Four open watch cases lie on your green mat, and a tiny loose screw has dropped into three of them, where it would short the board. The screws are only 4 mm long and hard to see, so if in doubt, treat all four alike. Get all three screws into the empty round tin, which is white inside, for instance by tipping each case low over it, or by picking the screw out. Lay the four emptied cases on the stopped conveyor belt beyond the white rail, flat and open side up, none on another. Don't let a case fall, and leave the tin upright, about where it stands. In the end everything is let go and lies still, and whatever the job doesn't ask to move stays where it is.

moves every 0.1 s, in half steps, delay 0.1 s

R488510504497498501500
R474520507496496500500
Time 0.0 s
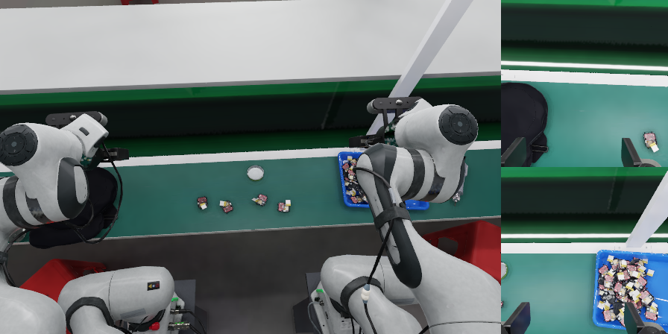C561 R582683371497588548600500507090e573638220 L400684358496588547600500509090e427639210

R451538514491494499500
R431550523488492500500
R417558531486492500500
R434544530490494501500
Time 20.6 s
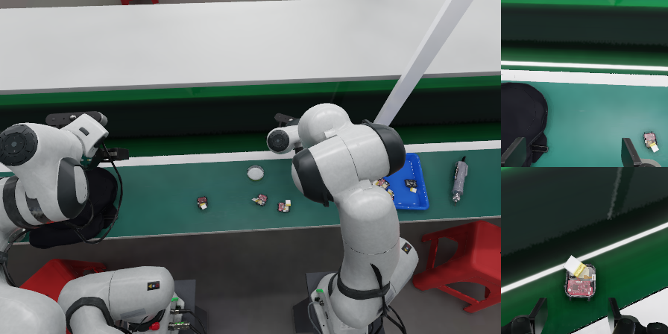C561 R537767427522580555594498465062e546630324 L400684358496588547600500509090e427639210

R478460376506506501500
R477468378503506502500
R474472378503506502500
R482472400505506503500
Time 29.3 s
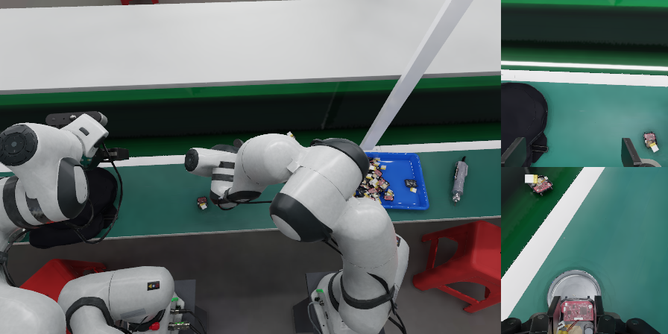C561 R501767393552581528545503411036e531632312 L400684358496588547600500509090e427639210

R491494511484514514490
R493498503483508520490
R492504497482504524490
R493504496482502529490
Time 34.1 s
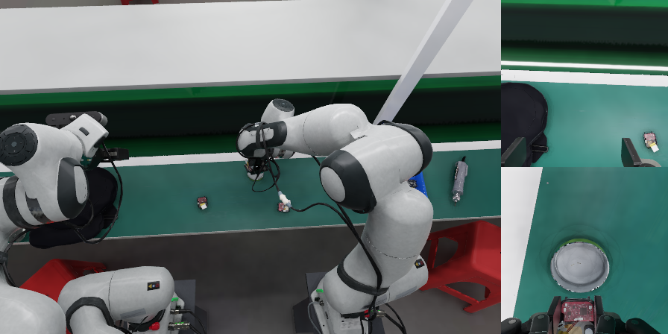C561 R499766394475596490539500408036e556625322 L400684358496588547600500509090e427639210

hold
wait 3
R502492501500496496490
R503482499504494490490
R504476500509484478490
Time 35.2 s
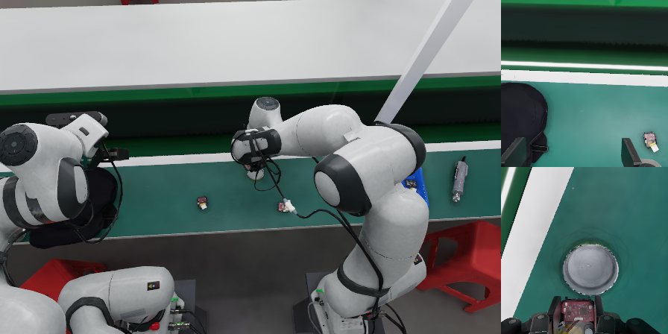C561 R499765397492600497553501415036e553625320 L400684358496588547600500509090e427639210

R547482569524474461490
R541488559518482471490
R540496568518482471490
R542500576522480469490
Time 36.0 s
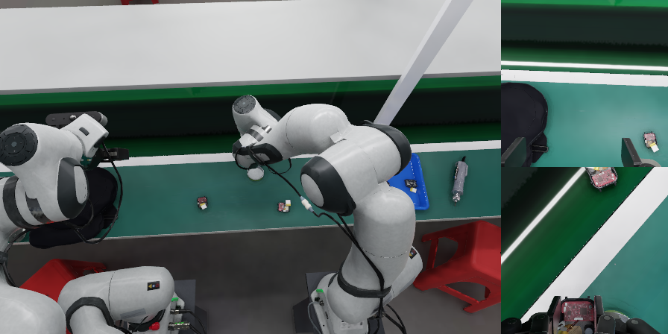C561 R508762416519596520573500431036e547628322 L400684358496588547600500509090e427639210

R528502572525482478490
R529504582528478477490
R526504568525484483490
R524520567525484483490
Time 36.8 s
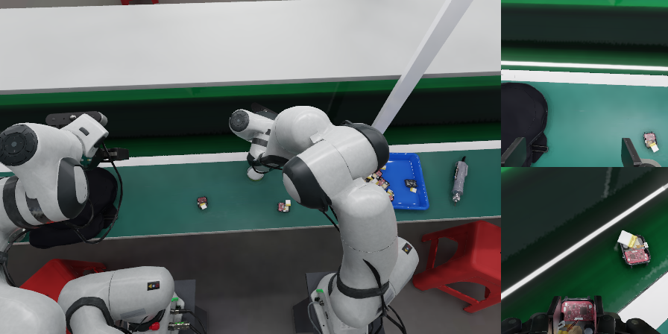C561 R516767434529584545585499448036e539636327 L400684358496588547600500509090e427639210

R509536539519488493490
R508530533516492493490
R506522528515494495490
R505514522512494496490
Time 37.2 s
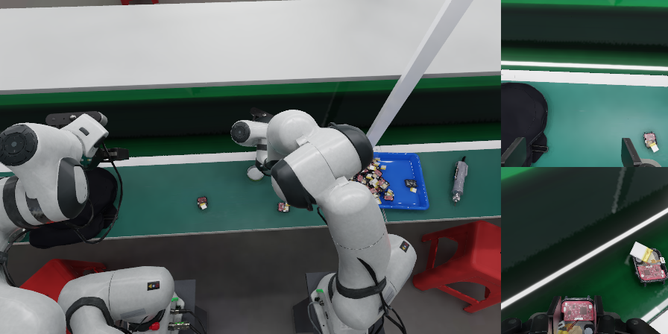C561 R517773439530579553588498452036e534641329 L400684358496588547600500509090e427639210

R504512517508496498490
R504514512507498500490
R505516510506498501490
R506518509506498501490
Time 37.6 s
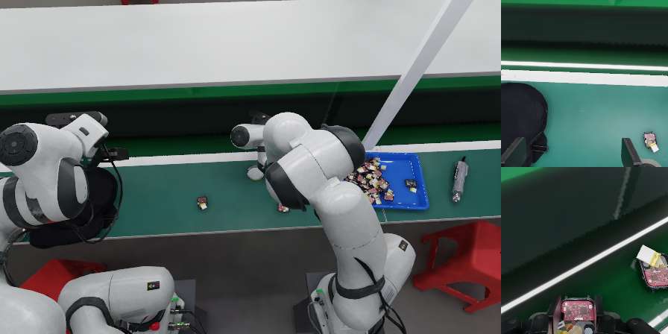C561 R517775440530578555589498454036e532643330 L400684358496588547600500509090e427639210

R506514509
R505510508
R503504507
R504500505
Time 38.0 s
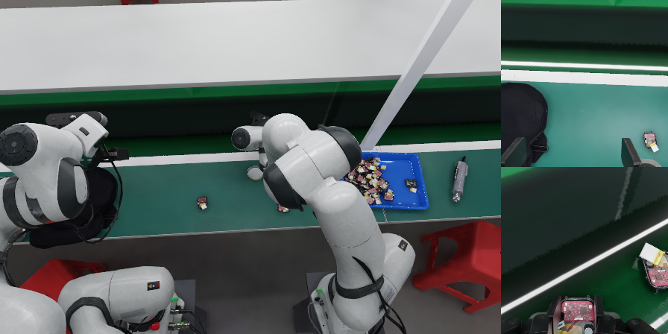C561 R517777440530578555589498454036e531645330 L400684358496588547600500509090e427639210

R504498505
R505498503
R505500503
R504502500
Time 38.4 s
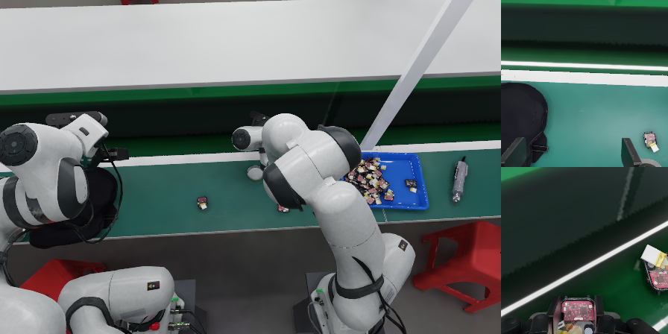C561 R517777441530577557589500454036e531645330 L400684358496588547600500509090e427639210

hold
hold
hold
hold
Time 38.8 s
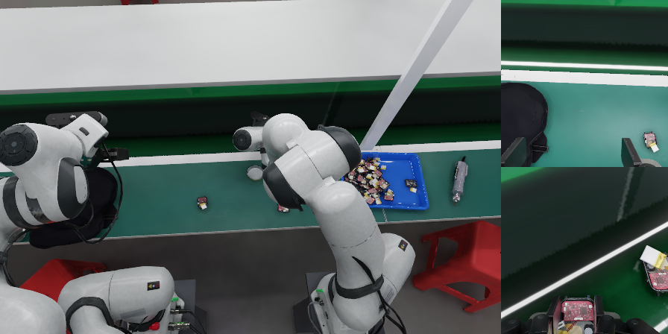C561 R518777441529577557589500454036e531645331 L400684358496588547600500509090e427639210

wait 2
R500498500
R502496501
R502496501500500500514
R502496501
R500496500500500500513
R500496500500500500507
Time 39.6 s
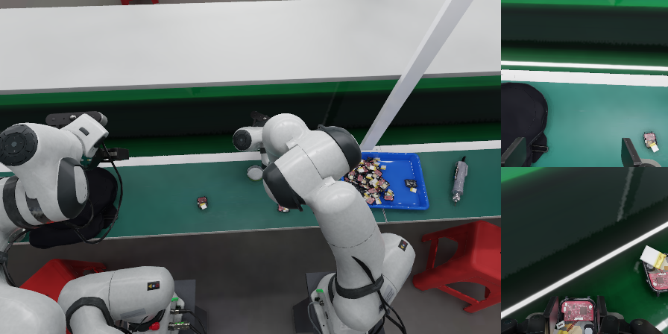C561 R518777441530577557589500454050e531645331 L400684358496588547600500509090e427639210

R495472492500500500512
R491450485500500500513
R487424468498502499513
R489402453498506499500
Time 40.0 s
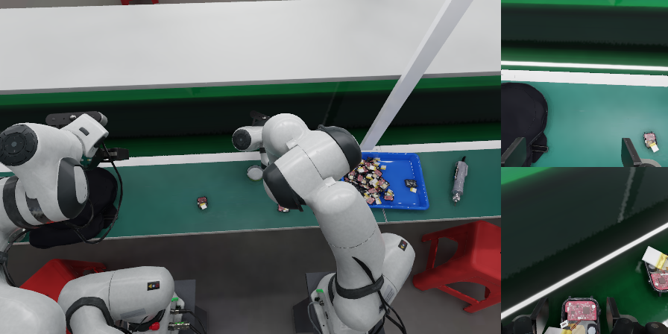C561 R516774442528576558589501455062e531643329 L400684358496588547600500509090e427639210

R503414419490518501500
R515434389483528504500
R518460398482524503500
R524478390479528503500
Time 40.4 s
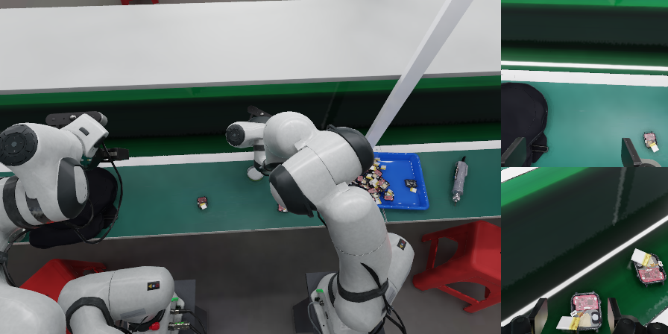C561 R514764435532577555584503446062e534636324 L400684358496588547600500509090e427639210

R529490386477532507500
R525494395480530506500
R525492388479532508500
R526488382479536511500
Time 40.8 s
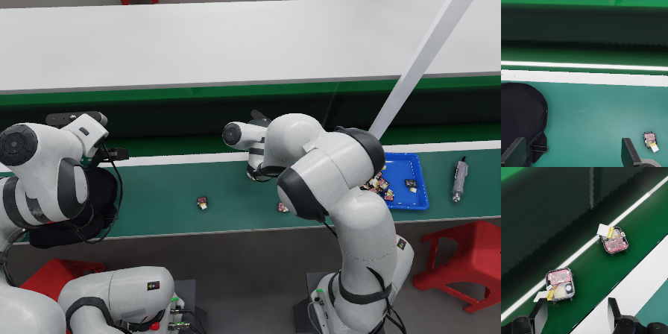C561 R517765423537582544575502434062e537632320 L400684358496588547600500509090e427639210

R523486392482534510500
R522484384483536513500
R522484377483540516500
R520484388484536514500
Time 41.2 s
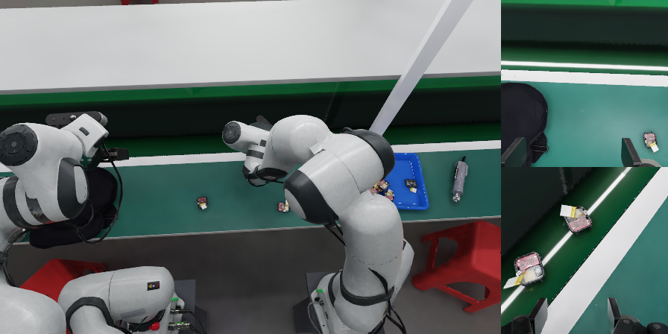C561 R519765412539586533562502421062e540628316 L400684358496588547600500509090e427639210

R521484383483538516500
R521484379483540516500
R519484389486534515500
R521484383485536517500
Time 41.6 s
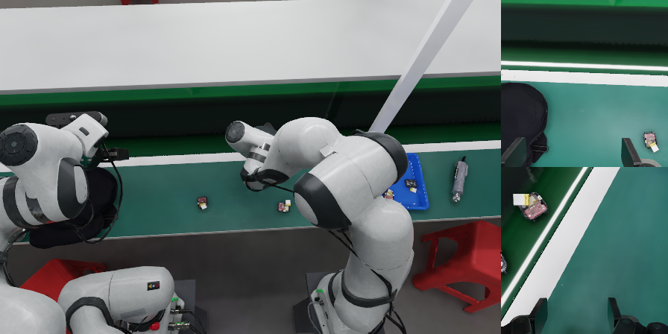C561 R521765400537590522547502412062e544624313 L400684358496588547600500509090e427639210

R520484376487540518500
R519484387488534516500
R519482382488536519500
R519482378487540520500
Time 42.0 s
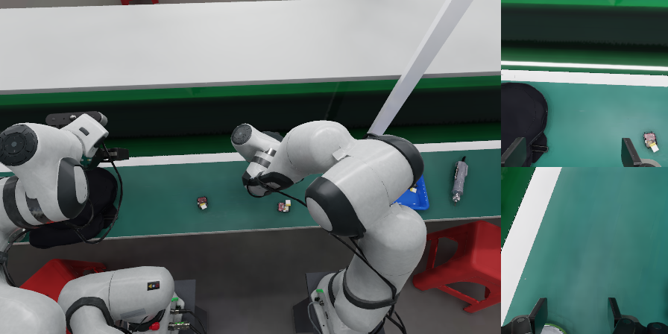C561 R523765388534593513530502405062e549621309 L400684358496588547600500509090e427639210

R516482390488534519500
R515486392493534519500
R513490395495532520500
R508496399495532520500
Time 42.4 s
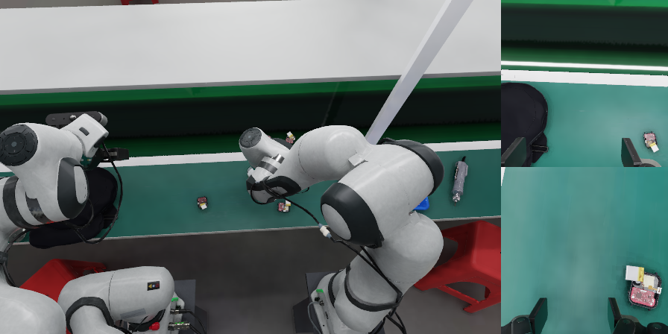C561 R525765376529596505513502401062e554618304 L400684358496588547600500509090e427639210

R506494414494524517500
R506496426495520516500
R504498437496516514500
R503500443497516512500
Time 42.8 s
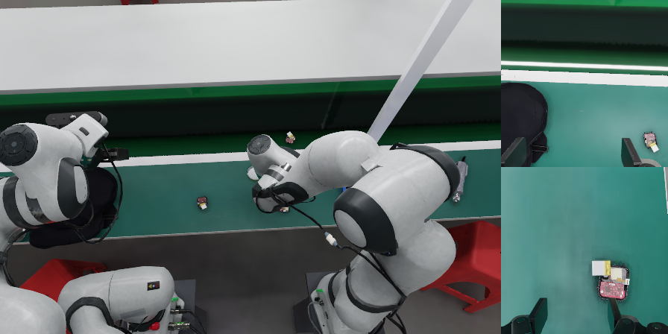C561 R527767368524597502502501400062e558616301 L400684358496588547600500509090e427639210

R502500447497514512500
R500498451495512511500
R501496453495510511500
R500494458496510510500
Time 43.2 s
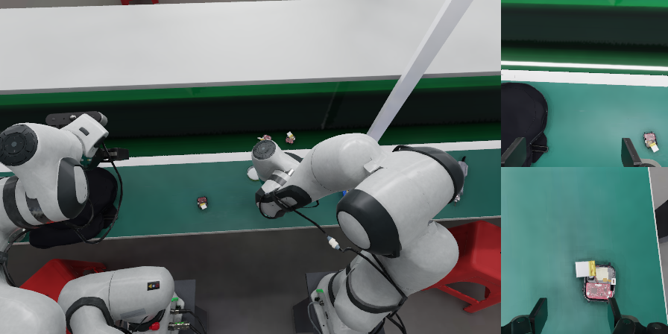C561 R527769364522598500496501400062e559616301 L400684358496588547600500509090e427639210

R498494461496508510500
R497496463497506508500
R497492467497504508500
R497490470497504508500
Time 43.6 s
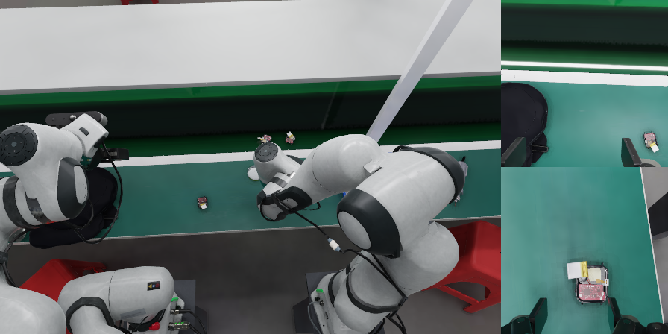C561 R527770362521598500494501400062e559616301 L400684358496588547600500509090e427639210

R498488473496504507500
R500488474496502507500
R499488476497502505500
R497488475497502505500
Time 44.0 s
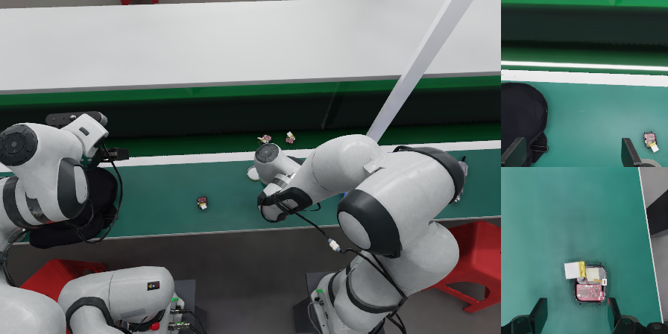C561 R527770362520598500493501400062e559615300 L400684358496588547600500509090e427639210

R498488477497502505500
R501488484
R504490490
R503494495
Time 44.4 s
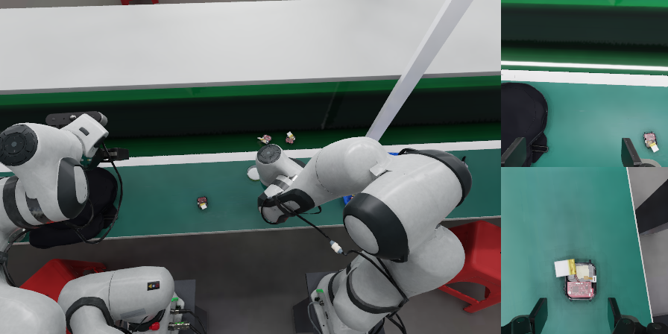C561 R527769359517598499491500400062e561615298 L400684358496588547600500509090e427639210

R503500499
hold
R501504503
R501504503
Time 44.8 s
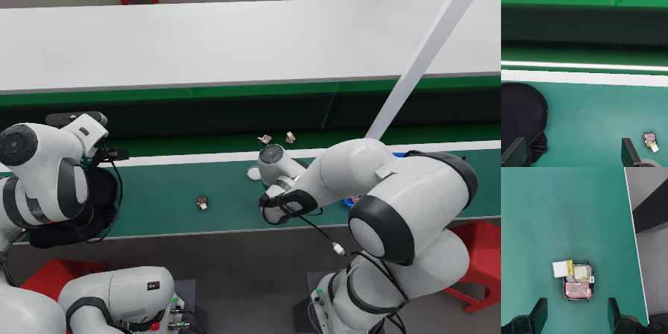C561 R527768359517599499492500400062e562614297 L400684358496588547600500509090e427639210

R501504503
R500504504
R498504503
R498504503
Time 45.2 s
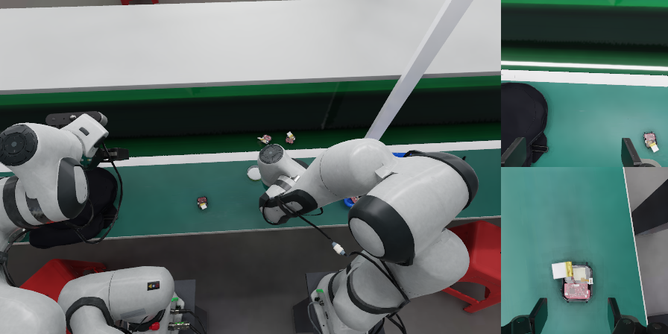C561 R527768359517598498492500400062e562614297 L400684358496588547600500509090e427639210

R497504505
R497504505
R497504505
R498504503
R498504503
R499504502
R499504502
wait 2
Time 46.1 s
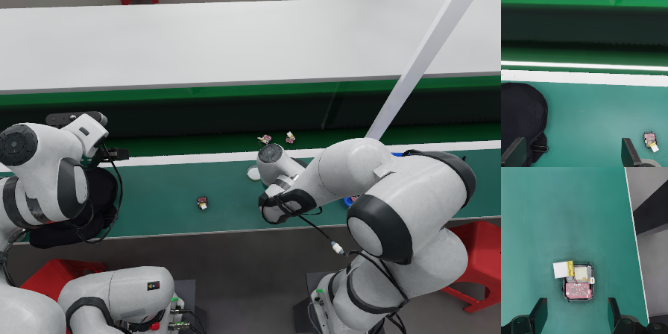C561 R527769359518598498492500400062e562615298 L400684358496588547600500509090e427639210

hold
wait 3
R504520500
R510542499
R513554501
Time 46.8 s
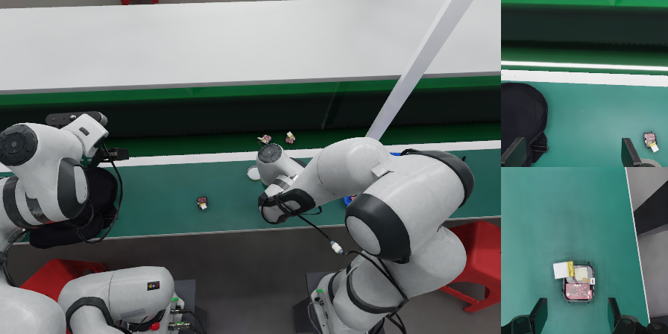C561 R527770359518598498492499400062e560615299 L400684358496588547600500509090e427639210

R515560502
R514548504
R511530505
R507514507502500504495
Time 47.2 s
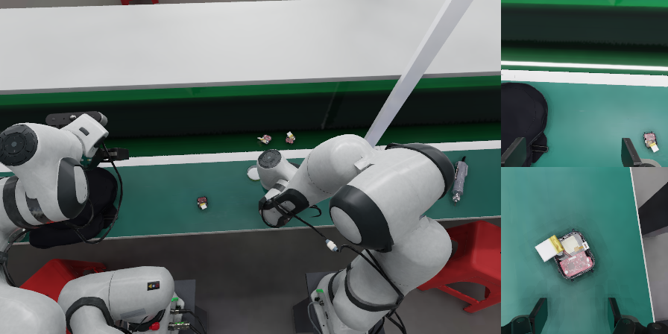C561 R529777358519598497493498400062e556617303 L400684358496588547600500509090e427639210

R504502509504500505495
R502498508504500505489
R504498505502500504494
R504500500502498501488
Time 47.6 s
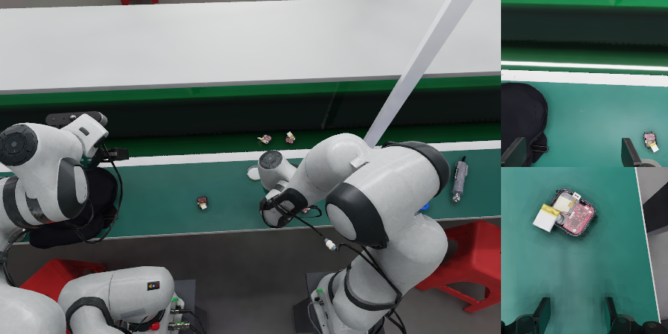C561 R529777359518598498492500400051e555618304 L400684358496588547600500509090e427639210

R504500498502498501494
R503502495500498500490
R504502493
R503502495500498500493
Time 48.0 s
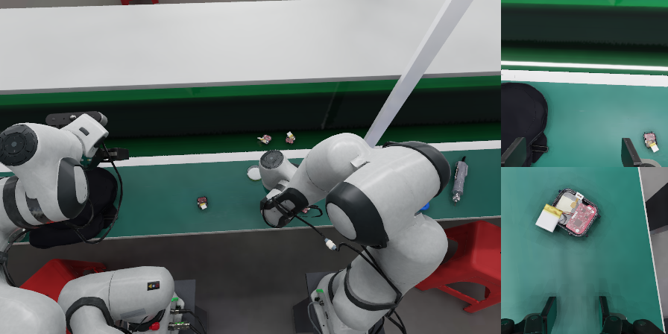C561 R529778359518598498492500400041e555618305 L400684358496588547600500509090e427639210

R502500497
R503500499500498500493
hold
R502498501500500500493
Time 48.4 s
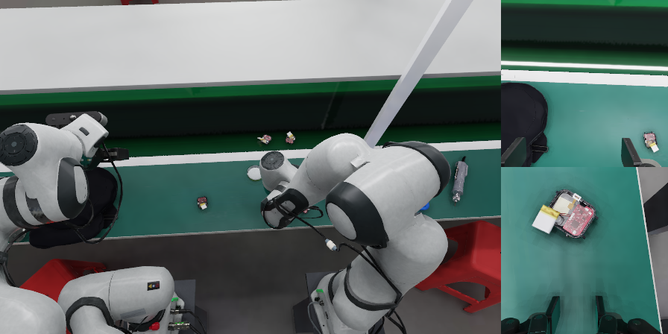C561 R529778359517598498493499400035e555618305 L400684358496588547600500509090e427639210

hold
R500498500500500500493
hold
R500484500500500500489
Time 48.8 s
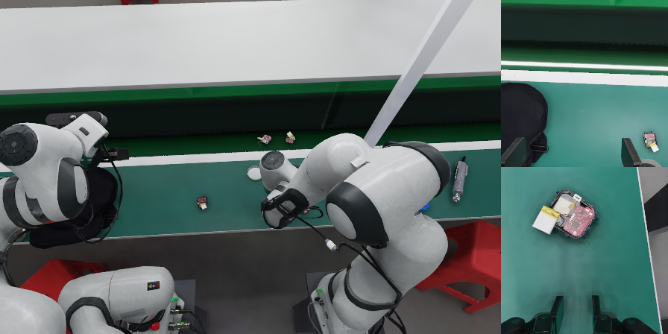C561 R529778359517598498493499400028e555617304 L400684358496588547600500509090e427639210

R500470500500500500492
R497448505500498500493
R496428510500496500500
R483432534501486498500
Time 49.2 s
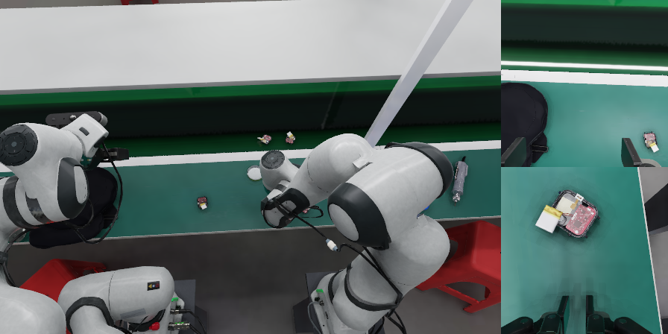C561 R529775360517599499494500400020e557617303 L400684358496588547600500509090e427639210

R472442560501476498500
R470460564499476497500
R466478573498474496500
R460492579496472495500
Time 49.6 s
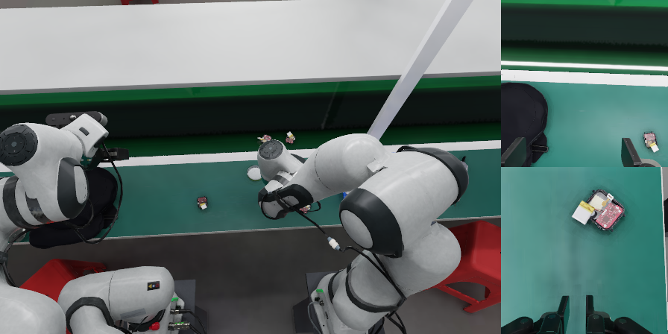C561 R525768368515599503506502400020e559616301 L400684358496588547600500509090e427639210

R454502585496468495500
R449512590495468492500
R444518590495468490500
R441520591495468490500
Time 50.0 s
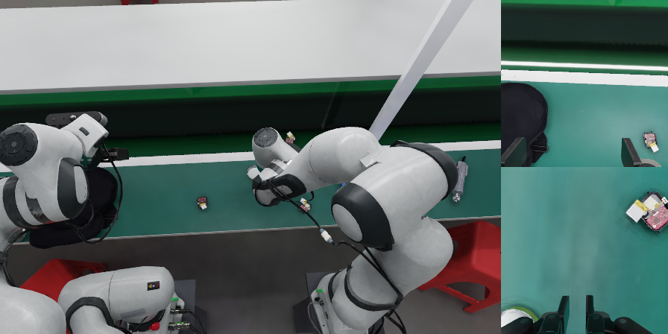C561 R520765380516598507524503403020e556618305 L400684358496588547600500509090e427639210

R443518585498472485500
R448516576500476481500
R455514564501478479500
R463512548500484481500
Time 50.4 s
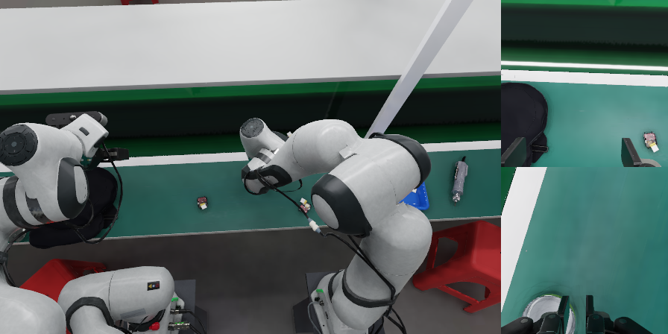C561 R514766391520597511537502407020e549622311 L400684358496588547600500509090e427639210

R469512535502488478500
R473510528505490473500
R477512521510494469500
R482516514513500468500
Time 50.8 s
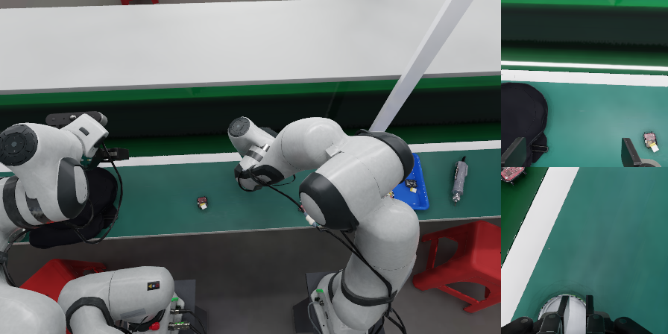C561 R512767395529595515545500411020e544625313 L400684358496588547600500509090e427639210

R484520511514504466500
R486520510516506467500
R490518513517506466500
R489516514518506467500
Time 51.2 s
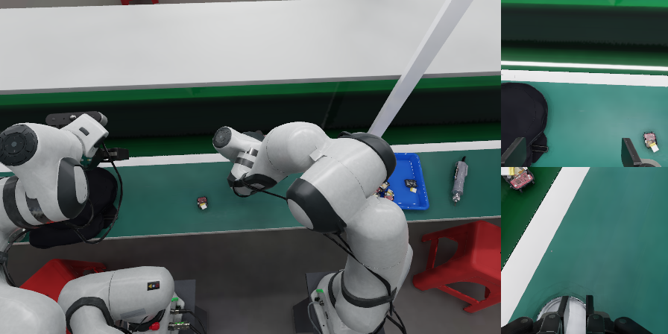C561 R512769395542588521546499411020e538628313 L400684358496588547600500509090e427639210

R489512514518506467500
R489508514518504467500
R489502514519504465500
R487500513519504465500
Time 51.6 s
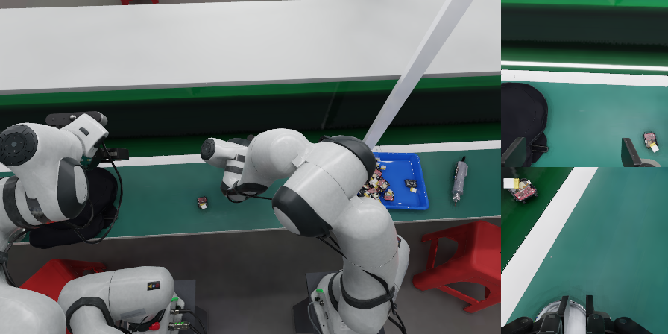C561 R512770395555580526545498411020e531632313 L400684358496588547600500509090e427639210

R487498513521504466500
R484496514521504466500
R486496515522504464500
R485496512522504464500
